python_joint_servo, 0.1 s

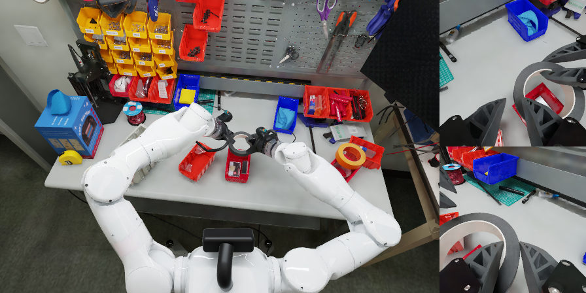R joints -11 -23 19 -115 95 44 -16, 553 -109 170, 70 44 -56, 55 -83 3, 18. L joints -44 -62 34 -88 -127 45 -1, 544 -19 201, 44 -40 -81, -70 -71 -3, 19. Camera -100 27 1089, 55 -1 -84, 0 -100 1
right.servo_j([-0.193, -0.403, 0.331, -2.010, 1.664, 0.763, -0.279])
right.gripper.move(0.018)
left.servo_j([-0.764, -1.085, 0.601, -1.538, -2.209, 0.787, -0.017])
left.gripper.move(0.019)

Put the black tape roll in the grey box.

right.gripper.move(0.000)
left.servo_j([-0.793, -1.123, 0.648, -1.527, -2.206, 0.752, -0.073])
left.gripper.move(0.020)
